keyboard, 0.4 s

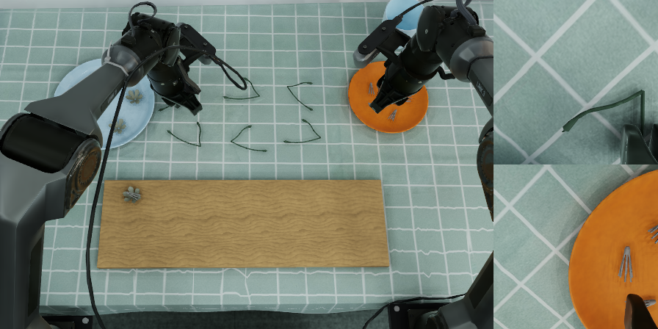R 258 780 409, -10 99 10, 70 0 72, 14. L -111 835 426, 6 100 6, 68 1 -73, 9. Camera 847, 2 94 34, 100 -2 0

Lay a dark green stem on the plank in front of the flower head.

L> a2 r23 x9
